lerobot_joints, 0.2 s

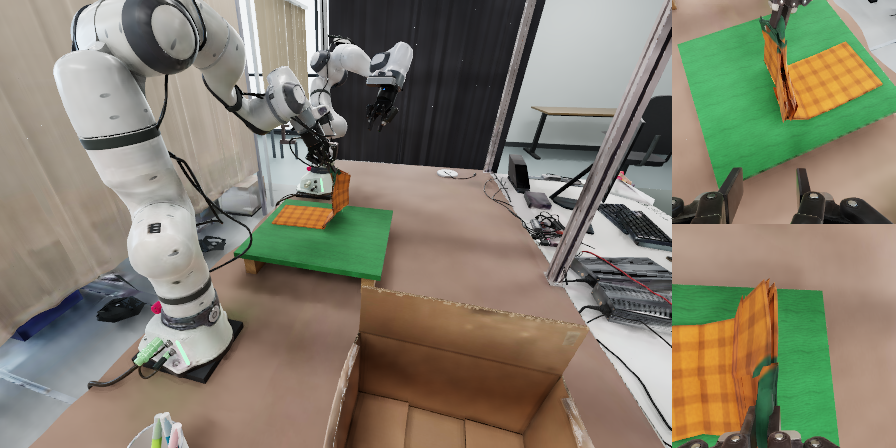R joints 40 -5 38 -126 -28 136 7, 190 30 319, 43 20 -88, 90 -7 42, 12. L joints -71 -46 41 -140 -5 110 78, 302 288 420, -23 -52 -82, -92 40 0, 42. Camera 456 -922 649, -22 84 -49, 97 25 0
{"right_j1.pos": 39.7, "right_j2.pos": -5.1, "right_j3.pos": 37.5, "right_j4.pos": -126.3, "right_j5.pos": -27.5, "right_j6.pos": 136.2, "right_j7.pos": 6.7, "right_grip.pos": 13, "left_j1.pos": -71.0, "left_j2.pos": -46.3, "left_j3.pos": 40.9, "left_j4.pos": -139.7, "left_j5.pos": -5.3, "left_j6.pos": 109.8, "left_j7.pos": 77.6, "left_grip.pos": 47}

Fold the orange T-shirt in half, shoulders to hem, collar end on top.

{"right_j1.pos": 41.8, "right_j2.pos": -9.2, "right_j3.pos": 41.8, "right_j4.pos": -130.3, "right_j5.pos": -32.7, "right_j6.pos": 134.6, "right_j7.pos": 15.0, "right_grip.pos": 0, "left_j1.pos": -71.0, "left_j2.pos": -46.3, "left_j3.pos": 40.9, "left_j4.pos": -139.7, "left_j5.pos": -5.3, "left_j6.pos": 109.8, "left_j7.pos": 77.6, "left_grip.pos": 47}
